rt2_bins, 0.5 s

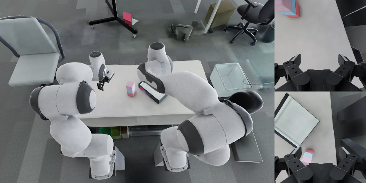R 397 -144 369, 2 -2 -100, -98 19 -2, 85. L 484 215 245, -3 3 -100, -89 46 4, 85. Camera -162 -6 1209, 51 -2 -86, -8 -100 -2

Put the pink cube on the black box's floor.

0 184 201 82 128 128 93 0 117 173 109 127 127 128 1
